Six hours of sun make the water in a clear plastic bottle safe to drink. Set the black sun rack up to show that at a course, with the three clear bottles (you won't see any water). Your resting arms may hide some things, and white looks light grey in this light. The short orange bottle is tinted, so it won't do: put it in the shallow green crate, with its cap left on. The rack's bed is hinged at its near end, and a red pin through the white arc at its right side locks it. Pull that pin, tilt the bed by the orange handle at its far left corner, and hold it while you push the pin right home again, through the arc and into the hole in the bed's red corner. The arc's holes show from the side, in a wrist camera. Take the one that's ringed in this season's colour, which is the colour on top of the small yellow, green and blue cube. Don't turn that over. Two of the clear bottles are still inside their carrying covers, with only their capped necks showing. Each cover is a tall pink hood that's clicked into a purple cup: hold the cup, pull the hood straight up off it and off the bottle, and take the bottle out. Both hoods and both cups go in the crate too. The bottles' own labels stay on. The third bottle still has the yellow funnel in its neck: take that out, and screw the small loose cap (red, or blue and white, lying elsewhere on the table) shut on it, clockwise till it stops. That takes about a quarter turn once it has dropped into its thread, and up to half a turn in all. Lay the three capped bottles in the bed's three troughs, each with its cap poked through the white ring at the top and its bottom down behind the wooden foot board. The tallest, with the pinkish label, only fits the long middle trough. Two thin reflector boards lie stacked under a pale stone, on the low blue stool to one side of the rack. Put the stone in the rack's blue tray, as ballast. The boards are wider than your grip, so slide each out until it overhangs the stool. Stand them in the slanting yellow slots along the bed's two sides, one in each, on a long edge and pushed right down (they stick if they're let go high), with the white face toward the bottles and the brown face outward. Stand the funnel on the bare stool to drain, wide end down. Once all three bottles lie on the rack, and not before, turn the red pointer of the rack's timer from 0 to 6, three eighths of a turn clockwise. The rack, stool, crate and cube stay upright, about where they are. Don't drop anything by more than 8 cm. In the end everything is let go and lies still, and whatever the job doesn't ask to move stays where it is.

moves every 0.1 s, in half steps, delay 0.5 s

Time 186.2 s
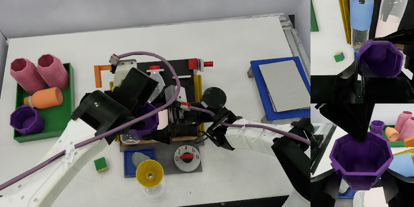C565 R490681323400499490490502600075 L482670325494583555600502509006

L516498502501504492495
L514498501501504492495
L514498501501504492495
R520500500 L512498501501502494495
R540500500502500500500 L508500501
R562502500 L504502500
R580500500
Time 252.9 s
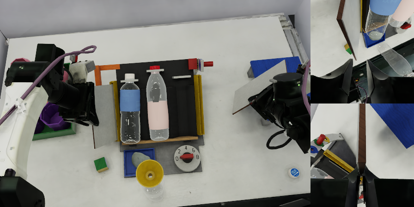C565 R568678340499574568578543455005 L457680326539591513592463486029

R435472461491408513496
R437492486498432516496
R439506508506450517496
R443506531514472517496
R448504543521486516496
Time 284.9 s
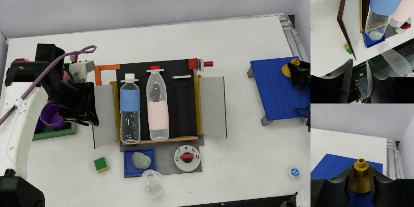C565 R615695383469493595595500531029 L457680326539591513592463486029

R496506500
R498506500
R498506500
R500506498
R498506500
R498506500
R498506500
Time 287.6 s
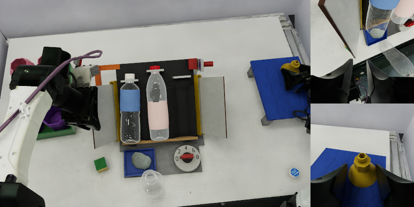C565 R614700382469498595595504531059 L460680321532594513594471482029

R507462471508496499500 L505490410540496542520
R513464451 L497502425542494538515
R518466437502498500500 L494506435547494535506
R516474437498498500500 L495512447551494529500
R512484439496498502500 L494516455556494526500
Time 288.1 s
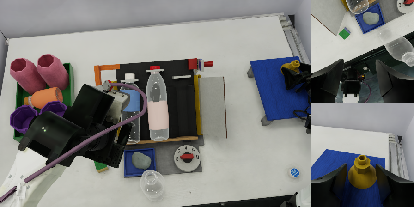C565 R614698383469495595595502531059 L473668296515593534592499461072

R504488440489498505500 L497524466562496522500
R498492438481500506500 L499528472566498519500
R494496443473504511500 L504540478575502515500
R493500449464508515500 L510546483579506512500
R492510455458510520500 L515558487584510502500
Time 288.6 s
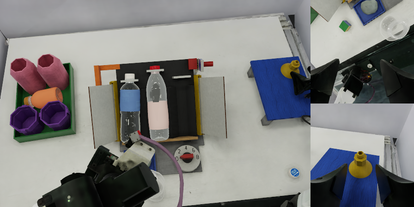C565 R618693374470493595595500530059 L478669279505586551585523453086

R494526455449512523500 L521562490585514490500
R497540449443516527500 L526560499579516478500
R499550446439518528500 L532556503568518467500
R498550441435520528500 L537544512554522457500
R496546439435520526500 L543538512545528452500
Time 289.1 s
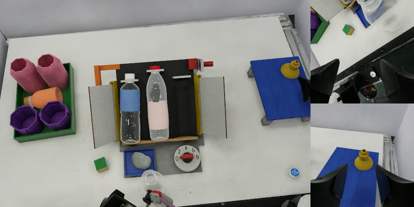C565 R618685365471498596596503529059 L480681268501565576575550457086

R492538435434522522500 L545532514531530449500
R487538426432522519500 L545530516523528448500
R483544412426524517500 L543524516513524449500
R482548400422524516500 L541522514507520452500
R475558383412526513500 L539522514503516452500
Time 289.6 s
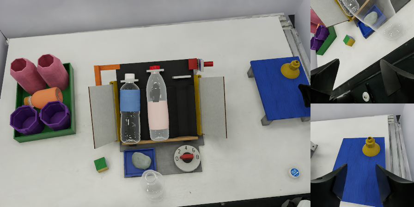C565 R616685355478522595596522517059 L482697266512528595575560473086

R471562368406526511500 L537520516499512450500
R467574346393526507500 L537514516495508445500
R465578326385526505500 L537508516495506445500
R468582312379520500500 L537500512499504452500
R469584306378516496500 L533492511502504458500
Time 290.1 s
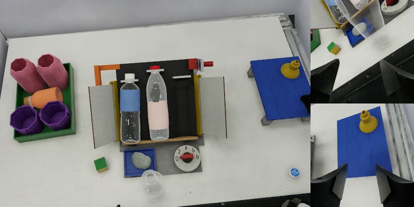C565 R616687344488549586595532495059 L486704268525518595585543469086

R474582321388510495500 L529486509505502468500
R478578339400506494500 L521482510509502475500
R486564380426502495500 L517478510512500483500
R491558409446502497500 L507480511515500491500
R492542437462500498500 L501480512515500495500
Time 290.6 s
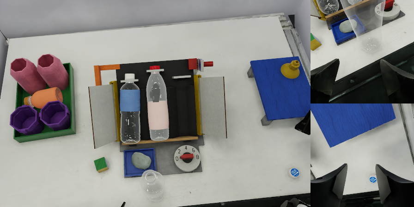C565 R611697322497587549592522467059 L489710270531520593593512467086

R492530455474500499500 L497480512516500498500
R493522465480500500500 L495480512516500500500
R491516469482500502500 L495480510516500500500
R491514471484500502500 L495484508512500499500
R491512471484500502500 L495488506508500501500
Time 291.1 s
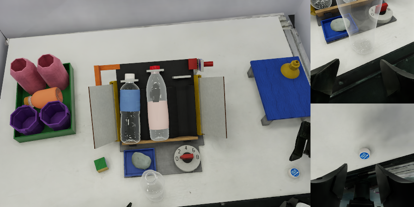C565 R609709303501600509591503459059 L492711270533520592594499466086

R491512473484500502500 L498494504
R491510471483500504500
R489510473483500504500
R490506477488500503500
R492502483492500503500
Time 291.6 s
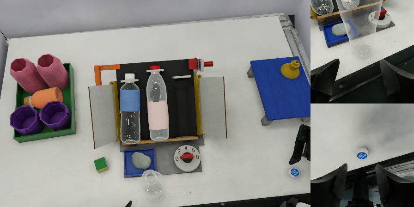C565 R609711302502600506591501459059 L492709271534513593594500466086

R495498489
R499498494
hold
hold
hold
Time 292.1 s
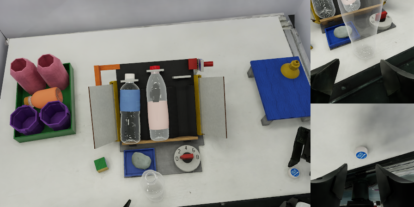C565 R608713300501600501591499459059 L492708272534513593594502466086

hold
hold
hold
hold
hold
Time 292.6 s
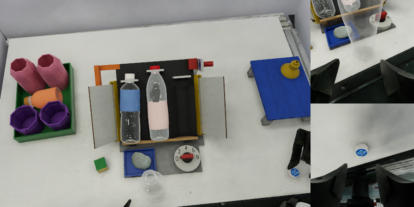C565 R608712298501600499591499459059 L492708272534513593594501466086

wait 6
R502512502 L502504502
R502526504 L504506504
R502540502 L505506507
R502550502 L512506505496500500500
R503550506 L516502506
R507544511 L518500506
R507536513 L518500506
R507530513 L520500506
R505522511 L520500506
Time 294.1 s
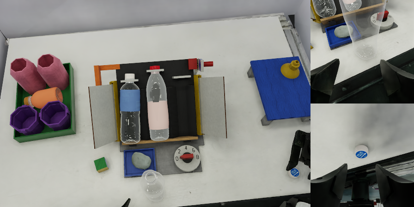C565 R607715297500600498591499459059 L491709273533513593594502467086

R503514508 L518500506
R504510504 L518498506
R502508502 L518498506
R502508502 L518498506
R502508500 L517500508
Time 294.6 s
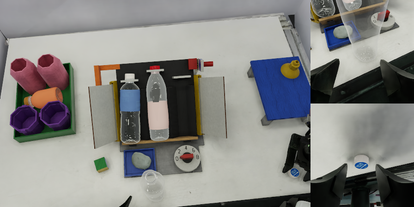C565 R607722298500600498591499459059 L492710275532515594594502467086

R500506500 L517500508
L515502508
L516500506
L516500506
L515500508
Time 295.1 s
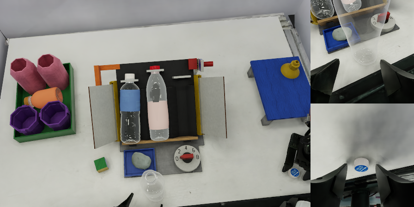C565 R608723298500600499591499459059 L494710277532514594594502467086

L515500510
L515500510
L517500510500504496500
L517500510500504496500
L519500510501504494500
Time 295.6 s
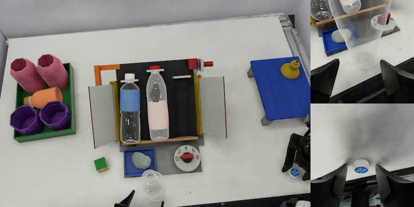C565 R608723298500600499591499459059 L495710279532515594595502467086

L521496512499506494500
L521496512499506492500
L521496512499506494500
L521498512499506494500
L520496506499506494500
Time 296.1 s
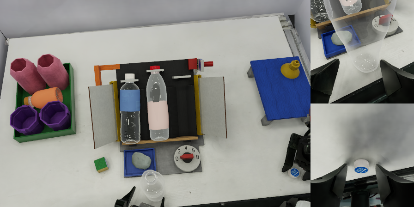C565 R608723298500600499591499459059 L495711282531514594595504468086

L518496502499506494500
L516496498499506494500
L513498495500504496500
L510500497
L510500497
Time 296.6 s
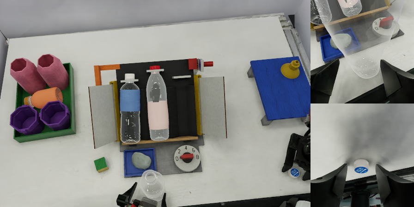C565 R608723298500600499591499459059 L496711285531515594595503468086

L508498497
L508496497
L506496497
L504498498
hold
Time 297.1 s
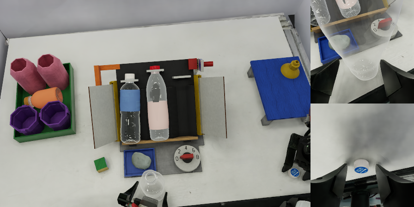C565 R608723298500600499591499459059 L497711285532514594594502467086

hold
hold
hold
R500500500498500500460 L504500502
R500500500498500500460 L506500505
